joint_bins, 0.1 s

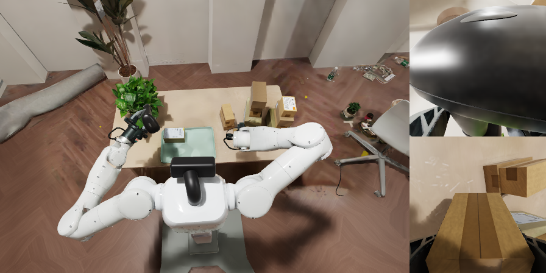R joints 39 -40 -67 -126 53 45 -8, 427 -236 163, 55 -7 -83, 83 -2 55, 70. L joints 131 -29 -117 -120 -1 -21 0, 440 257 355, 84 -53 9, -19 -45 -87, 49. Camera -199 -46 1256, 49 1 -87, 0 -100 -2

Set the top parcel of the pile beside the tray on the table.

125 115 130 143 139 128 155 92 128 128 128 128 128 128 128 14
